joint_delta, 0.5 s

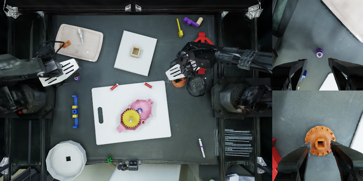R joints -31 10 35 16 65 -153, 88 -225 28, -37 -16 -92, -40 92 0, 37. L joints 26 -16 53 1 51 -95, 90 275 59, 0 0 -100, 49 -87 0, 45. Camera 15 -8 701, 3 -1 -100, 0 -100 1

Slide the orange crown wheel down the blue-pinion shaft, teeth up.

R502492500500507504463 L500500500500500500501
